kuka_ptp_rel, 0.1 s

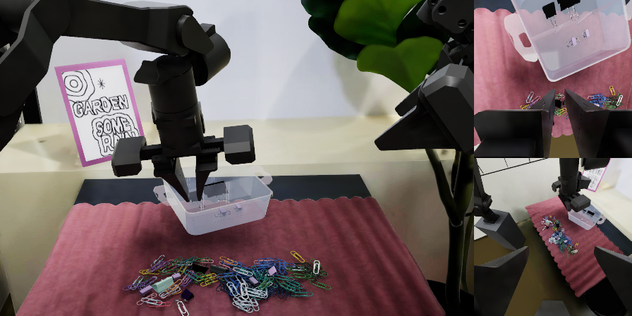R joints -8 45 67 -64 -7 -6, 136 -138 272, 42 61 -67, 82 -57 0, 86. L joints 13 117 101 -66 2 -30, 339 51 89, 10 -12 -99, -12 -99 11, 12. Camera -287 76 462, 88 -12 -45, -14 -99 0

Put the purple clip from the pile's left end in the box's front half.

R: GRIP(86.0)
L: PTP_REL {A1 -0.27, A2 -2.51, A3 -4.80, A4 -0.10, A5 -0.24, A6 9.99}
L: GRIP(13.7)
